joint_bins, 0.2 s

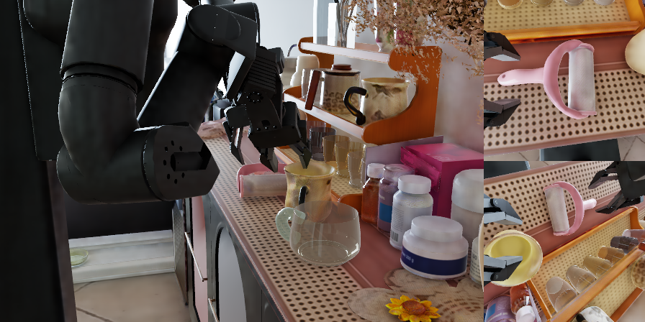R joints 10 -32 50 -153 47 80 52, 257 -50 112, 40 47 -79, 89 -41 20, 47. L joints 93 119 57 -149 50 67 10, 249 187 58, 24 -15 -96, -97 6 -25, 56. Camera 1 -900 363, 19 94 -27, 98 -20 -1

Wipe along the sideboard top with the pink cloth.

139 126 102 125 138 114 154 111 109 103 113 118 110 126 104 137
